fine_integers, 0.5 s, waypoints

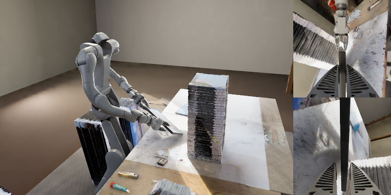R 463 177 139, 39 74 -55, 52 31 79, 42. L 259 300 229, 82 -38 -43, -55 -30 -78, 20. Camera 967 -1663 1095, -32 88 -34, 94 35 0
46327,17679,13870,10659,24776,14523,4180,25855,30047,22878,-17839,16238,-14571,2049

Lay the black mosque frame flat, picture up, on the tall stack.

46568,18041,13894,10655,24771,14538,962,25848,30044,22868,-17832,16263,-14573,1590
